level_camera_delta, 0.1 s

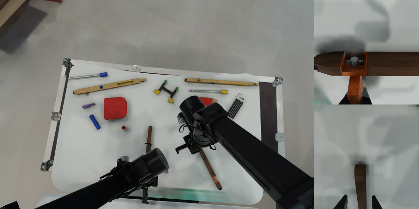R 142 714 27, 9 98 -18, 90 0 43, 25. L -5 729 -61, 29 96 -3, 7 1 100, 9. Camera 759, 0 98 22, 100 0 0

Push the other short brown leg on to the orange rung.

R502514498500500500501 L500500500500500500491
